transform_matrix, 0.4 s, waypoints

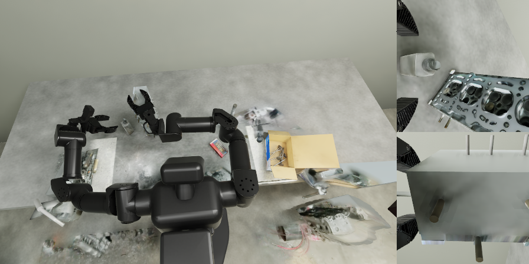R 573 240 391, 89 45 -5, -45 89 -3, 58. L 539 432 187, 47 -57 -67, -77 -64 0, 86. Camera -176 -46 1277, 48 -3 -88, -9 -100 -2
right matrix: -0.029 -0.455 0.890 0.573 -0.051 0.890 0.453 0.240 -0.998 -0.033 -0.049 0.391; gripper: 0.058
left matrix: 0.424 -0.773 0.473 0.539 -0.519 -0.635 -0.572 0.432 0.743 -0.003 -0.670 0.187; gripper: 0.086

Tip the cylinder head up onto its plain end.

right matrix: -0.027 -0.462 0.886 0.555 -0.052 0.886 0.460 0.235 -0.998 -0.034 -0.048 0.401; gripper: 0.062
left matrix: 0.425 -0.772 0.473 0.539 -0.519 -0.636 -0.572 0.432 0.742 -0.002 -0.670 0.187; gripper: 0.087
